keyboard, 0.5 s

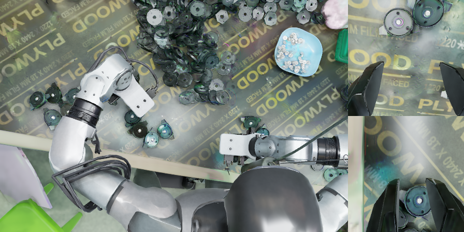R 284 818 -9, -33 94 3, 11 1 99, 27. L 2 797 124, 10 99 -11, -73 0 -68, 63. Camera 874, 16 98 8, 99 -16 0

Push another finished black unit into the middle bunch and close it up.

L> d1 f18 s2 e1 z5
